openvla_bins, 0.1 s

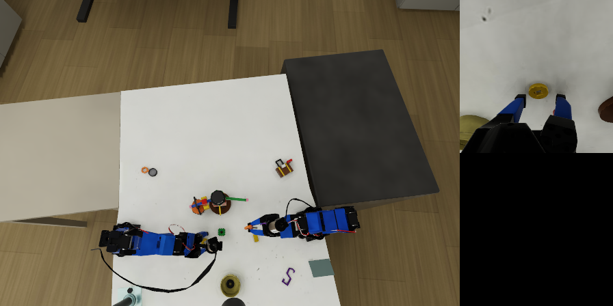R 71 243 763, -87 23 44, -6 -93 36, 9. L -85 302 821, 40 33 85, 8 -94 33, 40. Camera 894, -1 -33 -94

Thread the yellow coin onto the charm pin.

128 128 128 128 128 128 0 128 129 130 128 128 128 92
